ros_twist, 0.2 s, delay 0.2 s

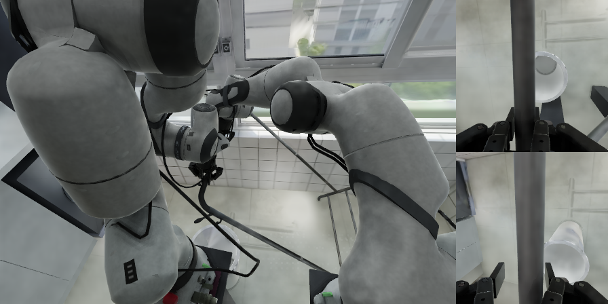R 563 288 1085, -18 34 -92, 2 -94 -35, 53. L 324 263 1115, -9 14 -99, 2 -99 -14, 24. Camera -107 0 1809, 64 22 -74, 22 -97 -10

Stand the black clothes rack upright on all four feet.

right_twist: {linear: {x: 0.001, y: -0.002, z: -0.002}, angular: {x: 0.02, y: -0.01, z: 0.00}}
right_gripper: {position: 0.000}
left_twist: {linear: {x: 0.002, y: 0.005, z: 0.002}, angular: {x: 0.00, y: 0.00, z: 0.00}}
left_gripper: {position: 0.000}
